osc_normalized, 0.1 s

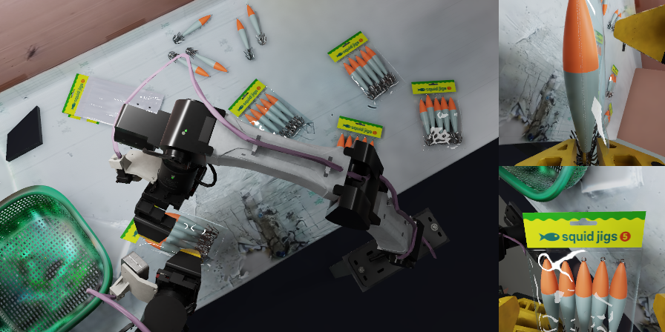R 253 57 205, -27 48 -83, 55 -63 -54, 94. L 165 54 190, 56 -62 -54, 37 -40 84, 13. Camera 58 3 1059, 22 -12 -97, -49 -87 0

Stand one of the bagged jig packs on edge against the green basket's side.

[0.046, -0.083, -0.019, -0.034, -0.008, -0.024, -1.00, 0.006, 0.004, 0.012, -0.008, 0.005, 0.017, 1.00]
